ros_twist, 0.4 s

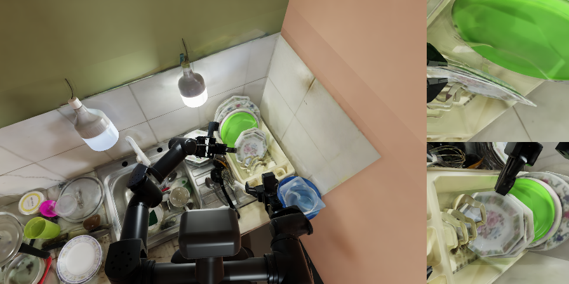R 357 -229 159, 80 12 -58, 16 -99 1, 107. L 538 -132 106, 16 -78 -61, -45 -60 66, 14. Camera 15 -22 1194, 47 -1 -88, -5 -100 -2

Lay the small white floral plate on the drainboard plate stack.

right_twist: {linear: {x: 0.000, y: 0.000, z: 0.000}, angular: {x: 0.00, y: 0.00, z: 0.00}}
right_gripper: {position: 0.107}
left_twist: {linear: {x: 0.005, y: -0.008, z: -0.011}, angular: {x: 0.01, y: -0.01, z: 0.00}}
left_gripper: {position: 0.012}
